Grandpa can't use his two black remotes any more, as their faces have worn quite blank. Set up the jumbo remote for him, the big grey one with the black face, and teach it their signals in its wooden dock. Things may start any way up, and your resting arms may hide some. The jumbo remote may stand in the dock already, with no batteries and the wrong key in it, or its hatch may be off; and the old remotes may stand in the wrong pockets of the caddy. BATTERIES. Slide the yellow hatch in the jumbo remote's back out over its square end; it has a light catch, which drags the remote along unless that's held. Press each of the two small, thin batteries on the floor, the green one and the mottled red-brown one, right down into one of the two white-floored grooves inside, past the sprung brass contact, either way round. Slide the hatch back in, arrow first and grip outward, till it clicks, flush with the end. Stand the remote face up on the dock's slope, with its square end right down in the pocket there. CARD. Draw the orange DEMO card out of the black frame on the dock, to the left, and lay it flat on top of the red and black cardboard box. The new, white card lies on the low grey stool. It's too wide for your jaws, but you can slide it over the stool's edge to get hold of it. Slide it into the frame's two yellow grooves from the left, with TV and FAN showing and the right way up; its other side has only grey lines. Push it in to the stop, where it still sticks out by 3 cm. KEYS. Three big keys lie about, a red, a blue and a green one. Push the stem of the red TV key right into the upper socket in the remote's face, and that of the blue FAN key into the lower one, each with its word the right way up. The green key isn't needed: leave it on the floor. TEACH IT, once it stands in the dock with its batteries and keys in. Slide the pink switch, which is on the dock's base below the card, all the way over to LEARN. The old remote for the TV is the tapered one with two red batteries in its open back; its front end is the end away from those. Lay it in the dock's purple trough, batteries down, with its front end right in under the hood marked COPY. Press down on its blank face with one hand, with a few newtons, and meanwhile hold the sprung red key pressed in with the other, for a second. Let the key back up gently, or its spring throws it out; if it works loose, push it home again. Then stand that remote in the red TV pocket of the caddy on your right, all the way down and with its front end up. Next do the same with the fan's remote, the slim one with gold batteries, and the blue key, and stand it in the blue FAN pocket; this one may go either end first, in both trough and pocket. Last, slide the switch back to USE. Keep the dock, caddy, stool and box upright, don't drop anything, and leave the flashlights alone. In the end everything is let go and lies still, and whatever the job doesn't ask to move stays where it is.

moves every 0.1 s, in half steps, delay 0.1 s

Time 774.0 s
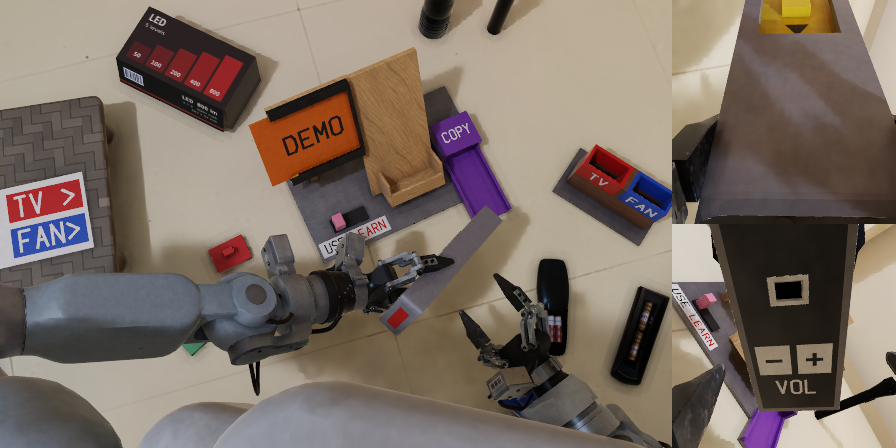C576 R549752290445514582533413537101e626668189 L540751292587544522536413534088e396672268

L504488499
L501494506
L501494506
L503494505
L503494505
L503494503
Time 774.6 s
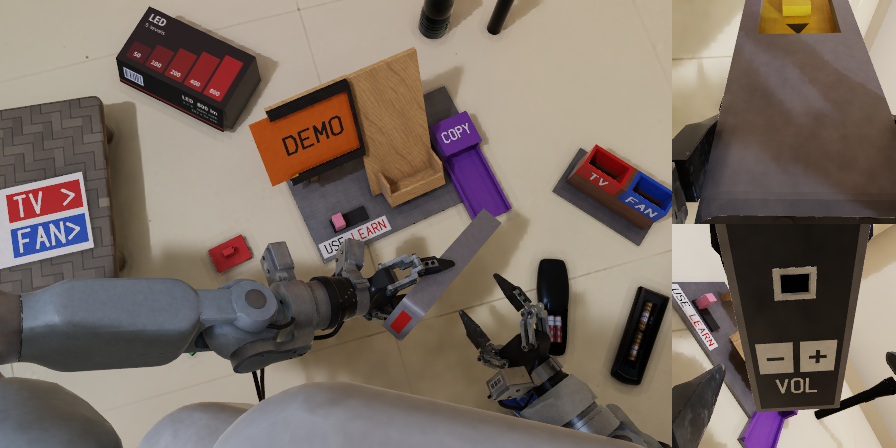C576 R549752290445514582533413537101e626668189 L540750291587545522534414538088e396673267

L502496501
hold
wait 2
R491500512499498502500
R479500525499496504500
R479498532
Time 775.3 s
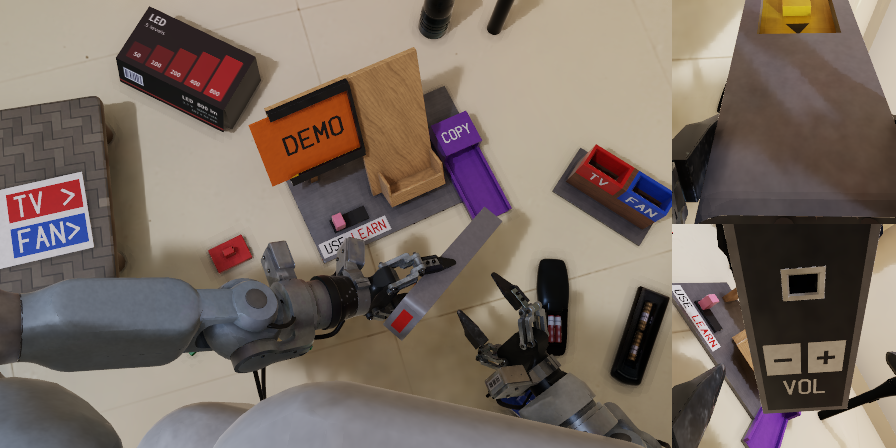C576 R547753291444514582533414538101e626669190 L540750292587544523534414538088e396673267

R482500529
R485500524
R486500526
R484502528
R481502533
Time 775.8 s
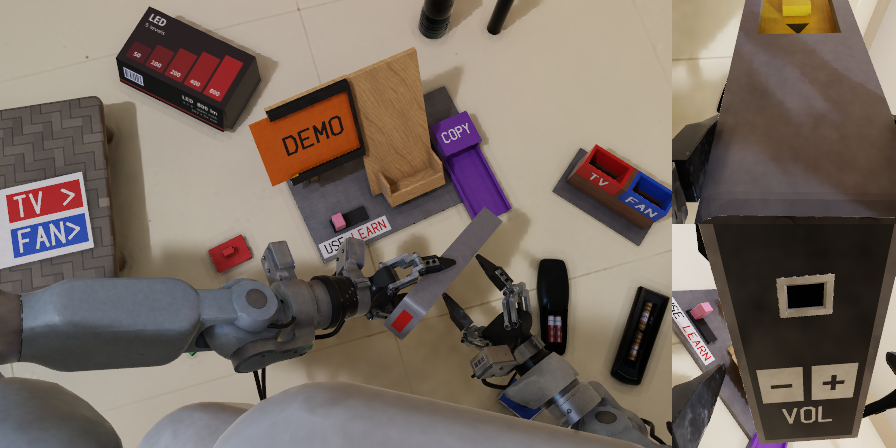C576 R542753297443514581534414538101e623673192 L540750292587544523534414538088e396673267

R484502528
R489500521
R496500511500500500460
R499498506500500500460
R500498502500498500460
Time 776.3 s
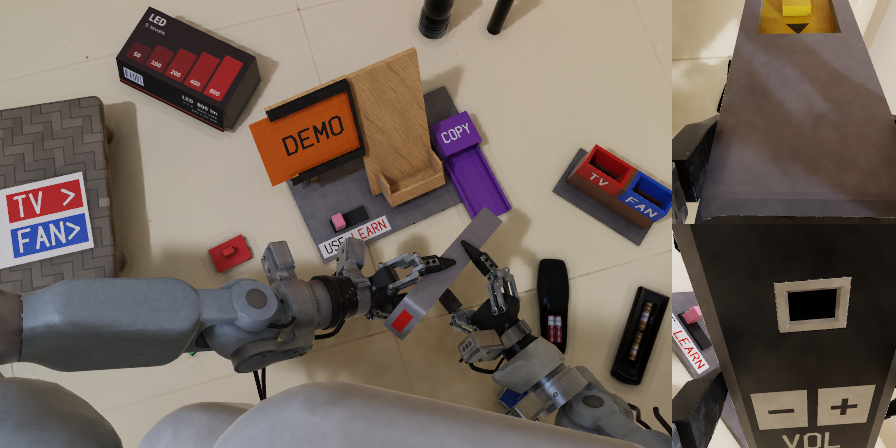C576 R539754302444513581534414538090e621676194 L540750292587544523534414538088e396673267

R500500502500498500460
R500500500500498500460
R500500500500500498460
hold
hold
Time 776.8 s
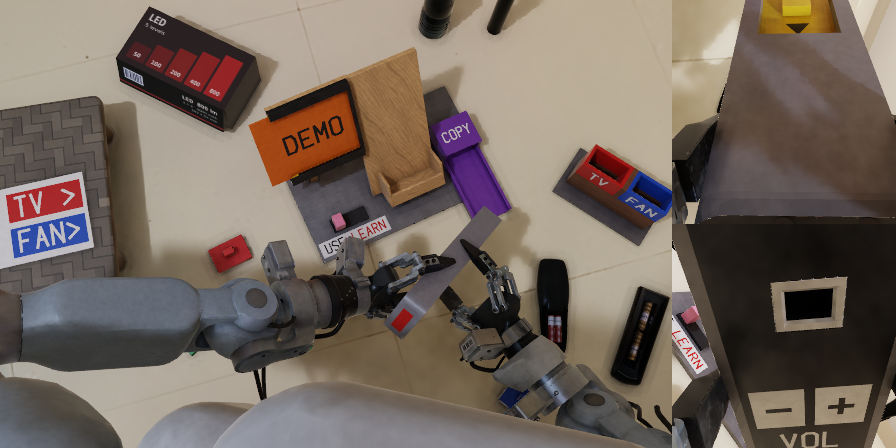C576 R539754302443514581534414538088e621676195 L540750292587544523534414538088e396673267

hold
hold
L500500498500500500514
L500500498500500500514
L500500500500500498512
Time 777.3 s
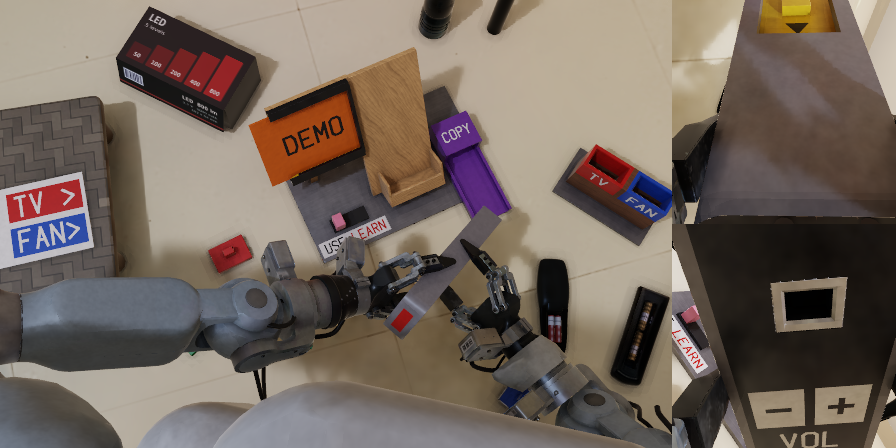C576 R539754302443514581533414538088e621676195 L540749292587544523534414538093e396673267

L497504503500500500505
L495508503
L497506503
L497504503
L475492498
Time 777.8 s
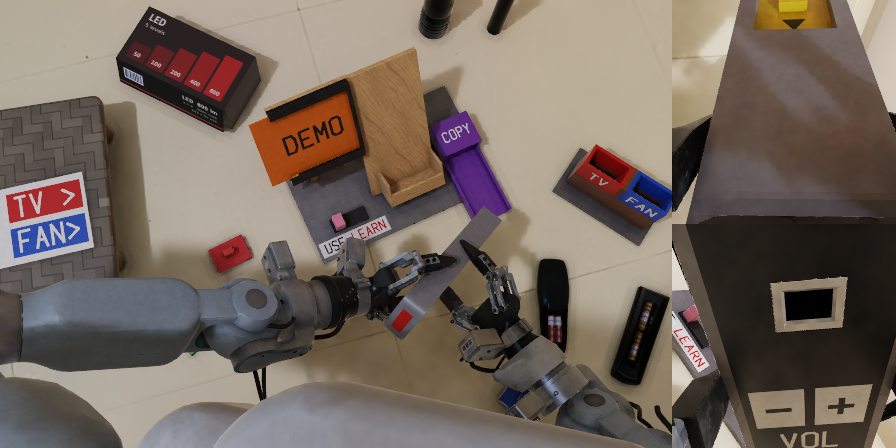C576 R539754302443514581533414538088e621676195 L540749292587544522534414537101e395672267

L453482491
L435470484
L428462480500500500500
R496482528497502505490 L409450486
R494466555494506508490 L397440491
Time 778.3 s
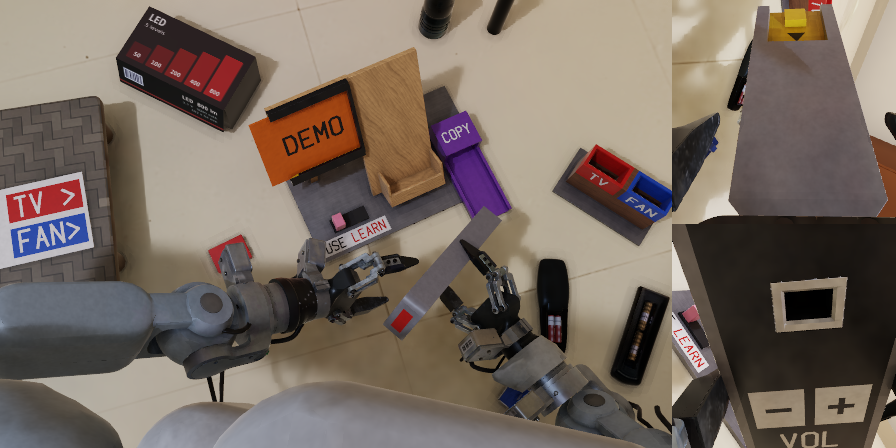C576 R539754303444515581534414539088e621676195 L525743290586545524534414537101e385660263

R495448594487512513490 L395436500e438388463
R496446616477518516490 L403434500e450388462
R489442630472522519490 L434450499
R482440636470522521490 L460466497500500498500
R478454636463526525490 L485480495
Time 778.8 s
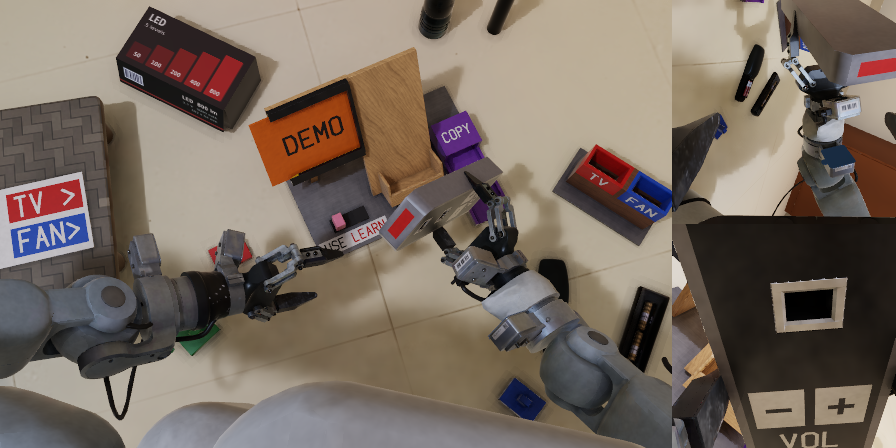C576 R539746327454527585552431550088e619679201 L502730290586544523534414537101e372636257

R478470636455530529490e439560564 L495494497
R468498616450534530490e415568569 L503496497
R468522602446538531490 L501496498
R463556562443536530490 L501496498
R464572537445536529490 L501496498
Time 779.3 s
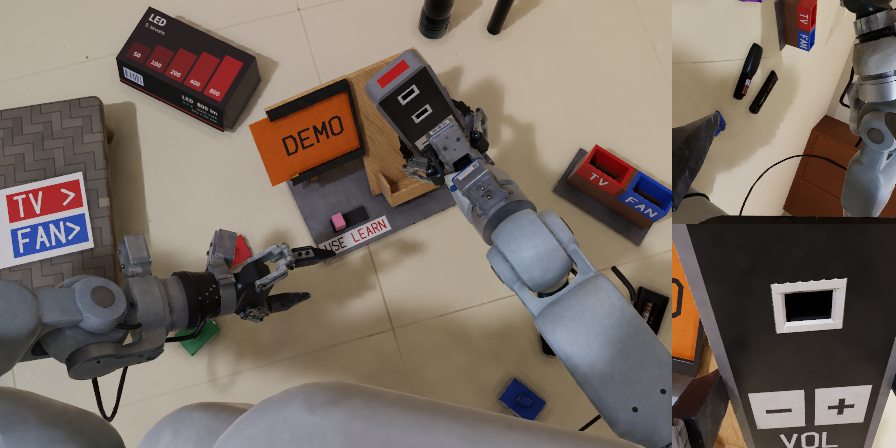C576 R532749355469557576581475553088e603692217 L500729290587544523534414537101e372633256

R470568513460526522490
R481548506475518514490
R497526503487510505490e486502520
R497504505e506496515
R501498506
